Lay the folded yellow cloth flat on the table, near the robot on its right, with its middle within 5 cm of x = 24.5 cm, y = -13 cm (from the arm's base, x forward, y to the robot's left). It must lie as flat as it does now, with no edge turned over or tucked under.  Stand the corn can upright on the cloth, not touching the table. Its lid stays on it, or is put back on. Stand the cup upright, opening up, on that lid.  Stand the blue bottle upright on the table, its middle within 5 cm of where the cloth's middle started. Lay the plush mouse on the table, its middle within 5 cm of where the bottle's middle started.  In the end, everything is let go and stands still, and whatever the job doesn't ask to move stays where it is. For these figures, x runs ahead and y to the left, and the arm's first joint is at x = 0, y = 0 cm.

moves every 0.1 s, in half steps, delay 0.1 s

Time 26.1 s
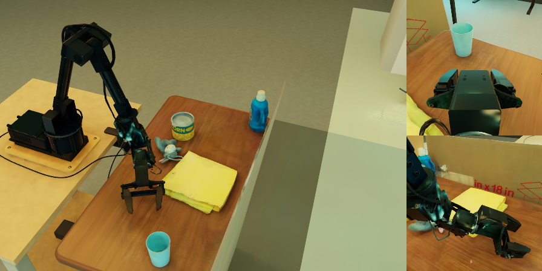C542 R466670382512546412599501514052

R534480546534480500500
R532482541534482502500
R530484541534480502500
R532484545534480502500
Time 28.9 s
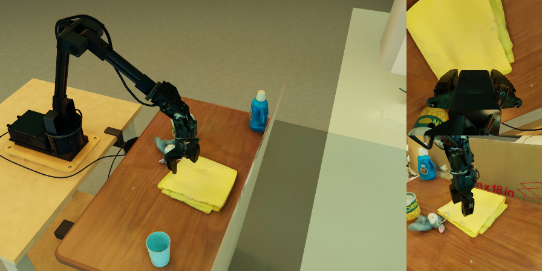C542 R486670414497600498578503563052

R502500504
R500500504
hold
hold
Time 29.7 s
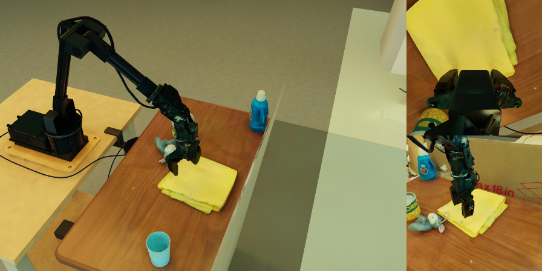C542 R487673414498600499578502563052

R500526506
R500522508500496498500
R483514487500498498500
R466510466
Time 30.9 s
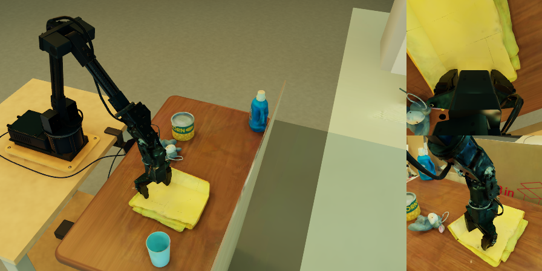C542 R469677400500600498575501566052

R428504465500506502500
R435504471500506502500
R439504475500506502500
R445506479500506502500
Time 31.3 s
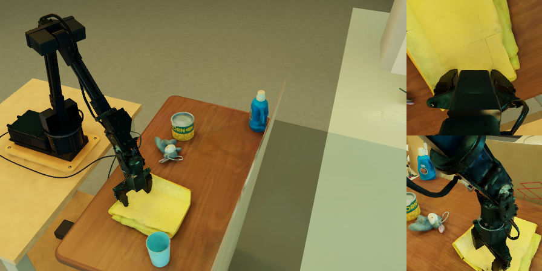C542 R457677394499600498575502566052

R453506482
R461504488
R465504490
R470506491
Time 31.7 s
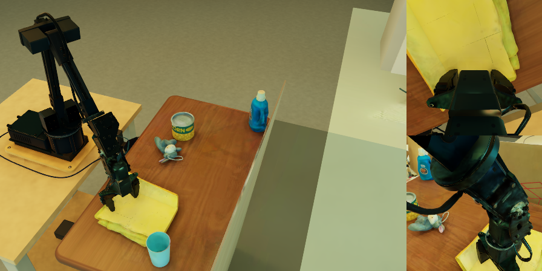C542 R451677391499600498576502565052

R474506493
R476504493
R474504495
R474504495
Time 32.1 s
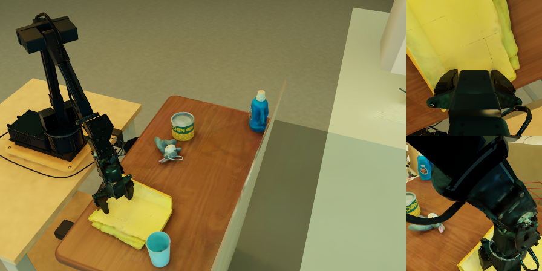C542 R448677389499600498576502565052

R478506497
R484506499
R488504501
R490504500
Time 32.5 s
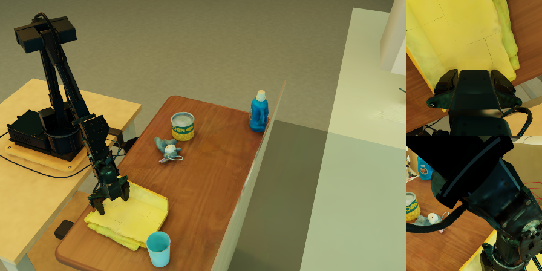C542 R446677388499600498576502565052

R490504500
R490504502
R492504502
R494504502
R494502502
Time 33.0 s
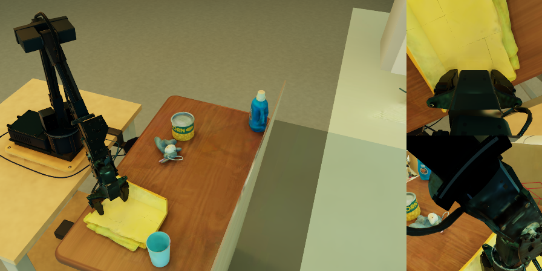C542 R446678388499600498576502565052

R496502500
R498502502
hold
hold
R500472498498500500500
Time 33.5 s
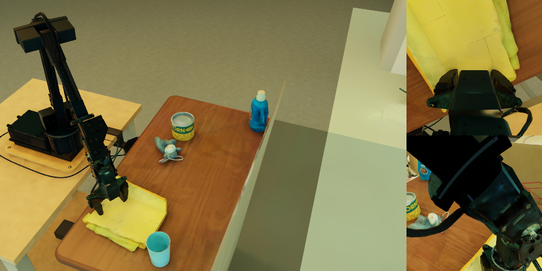C542 R445678388499600498577502564052

R502444494496502500500
R509438520490490506500
R524442539482474509500
R528460537486474507500
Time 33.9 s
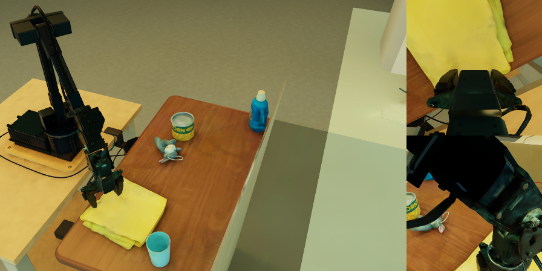C542 R443672391493600498577507564052

R526472539484472507495
R520478545478470511495
R522478553477464513494
R524478551474460511500
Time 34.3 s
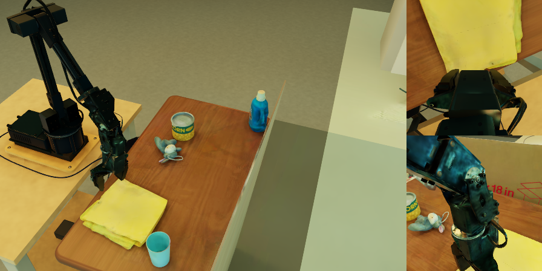C542 R444669400484598486565521573047

R522480551474460511495
R523482557474460509500
R523484563472460509495
R525486565472460509500
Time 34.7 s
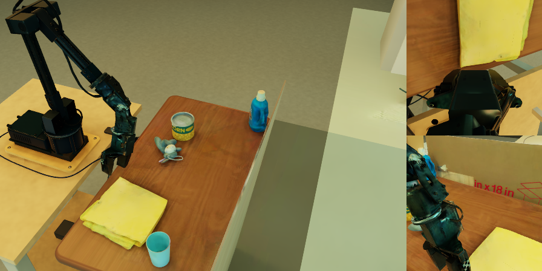C542 R446667410478592467546540580041

R533484567472458507495
R537484568472458503500
R537484570474458503495
R535486572472458503500
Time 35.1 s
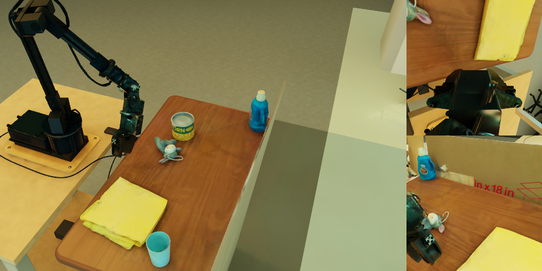C542 R449665421481582446525557578036

R539486570472460499495
R539488570472460499500
R541490568474462499495
R539490568474462497500
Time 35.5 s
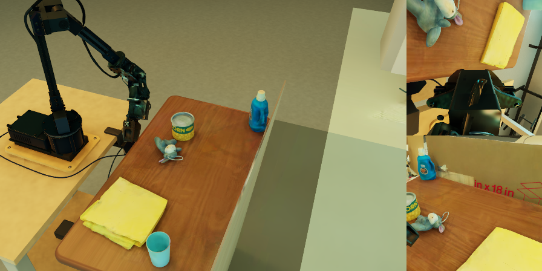C542 R454664432492569428506573568030

R541488568472462495495
R541488570474462493500
R543490570474462491495
R543490570473464489500
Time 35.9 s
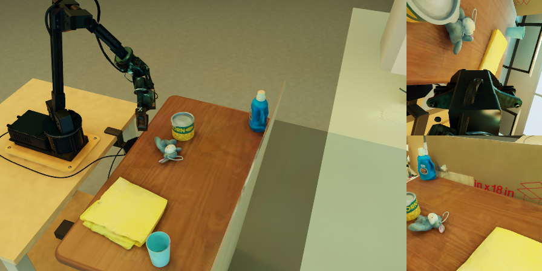C542 R460663443509553416493585552024

R541492568475464489495
R539492566475464489500
R535492560475464485495
R531492561477464483500
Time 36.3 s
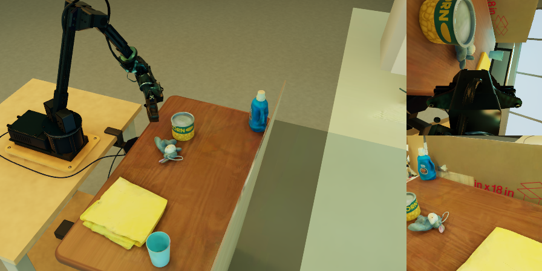C542 R467662452530535411488594533019

R529494563479466483495
R531496565481468485500
R520498549489478488500
R514504541493484488500
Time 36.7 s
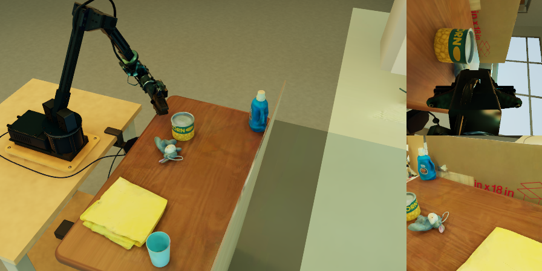C542 R472662460549518415490598516014

R514506541493484488500
R514510541493482488500
R512506537495484488500
R507504532498488492500
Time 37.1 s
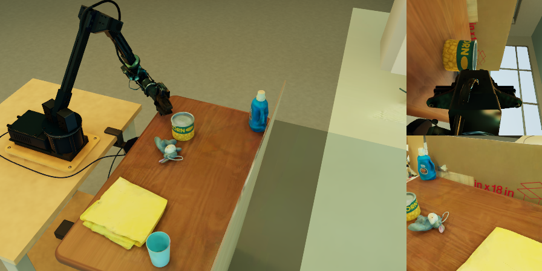C542 R475665464556511418493599508014

R507500524500492492500
R509498516500492494500
R509500512502492494500
R510500508502494494500
